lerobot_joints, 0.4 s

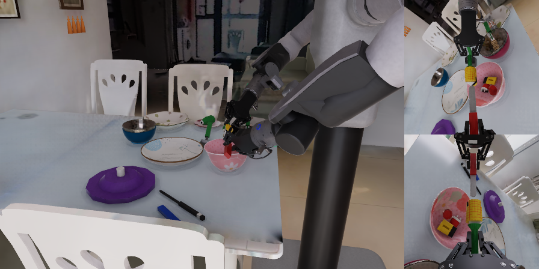R joints 37 58 -83 -124 -5 14 7, 311 32 120, 39 78 -48, 72 6 69, 12. L joints -57 98 111 -121 6 -21 7, 287 205 125, 53 -69 -49, -72 -6 -69, 15. Camera 218 936 431, 18 -92 -36, -98 -19 0
{"right_j1.pos": 37.4, "right_j2.pos": 58.1, "right_j3.pos": -83.1, "right_j4.pos": -124.1, "right_j5.pos": -5.3, "right_j6.pos": 13.5, "right_j7.pos": 6.5, "right_grip.pos": 17, "left_j1.pos": -56.8, "left_j2.pos": 98.1, "left_j3.pos": 110.8, "left_j4.pos": -121.1, "left_j5.pos": 5.8, "left_j6.pos": -21.0, "left_j7.pos": 7.4, "left_grip.pos": 22}

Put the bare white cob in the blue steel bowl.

{"right_j1.pos": 36.4, "right_j2.pos": 58.4, "right_j3.pos": -84.2, "right_j4.pos": -124.3, "right_j5.pos": -8.6, "right_j6.pos": 13.4, "right_j7.pos": 4.0, "right_grip.pos": 0, "left_j1.pos": -56.8, "left_j2.pos": 98.1, "left_j3.pos": 110.8, "left_j4.pos": -121.2, "left_j5.pos": 5.8, "left_j6.pos": -21.0, "left_j7.pos": 7.4, "left_grip.pos": 0}
